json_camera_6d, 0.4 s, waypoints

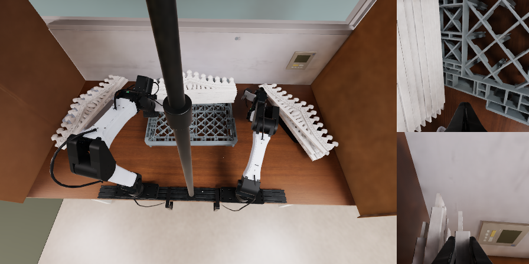R 401 -271 1057, 37 -78 51, -2 -56 -83, 12. L -209 -118 832, 9 -1 100, 4 100 0, 0. Camera 863, 0 -50 -86
{"right": {"position": [0.401, -0.271, 1.057], "rotation": [-0.927, -0.299, 0.225, -0.023, -0.556, -0.831], "gripper": 0.012}, "left": {"position": [-0.209, -0.118, 0.832], "rotation": [0.995, -0.040, -0.090, 0.041, 0.999, 0.005], "gripper": 0.000}}

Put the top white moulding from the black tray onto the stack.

{"right": {"position": [0.412, -0.249, 1.024], "rotation": [-0.928, -0.302, 0.218, -0.025, -0.533, -0.846], "gripper": 0.000}, "left": {"position": [-0.209, -0.118, 0.832], "rotation": [0.995, -0.041, -0.090, 0.042, 0.999, 0.006], "gripper": 0.000}}
